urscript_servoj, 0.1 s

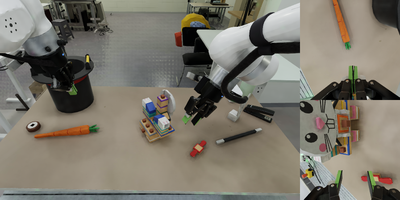R joints -5 -12 24 -141 44 120 -29, 378 -152 112, -19 49 -85, 36 -77 -52, 49. L joints -7 -32 -9 -142 -9 122 -98, 412 271 223, 19 -10 -98, 98 1 19, 0. Camera -64 7 562, 78 -1 -62, -1 -100 1
servoj([-0.0850, -0.2097, 0.4252, -2.4578, 0.7661, 2.0901, -0.5072]) # right
rq_move(103) # right
servoj([-0.1152, -0.5671, -0.1554, -2.4819, -0.1493, 2.1305, -1.7063]) # left
rq_move(255) # left

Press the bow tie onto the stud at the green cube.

servoj([-0.0851, -0.2756, 0.4745, -2.5052, 0.7143, 2.1404, -0.3053]) # right
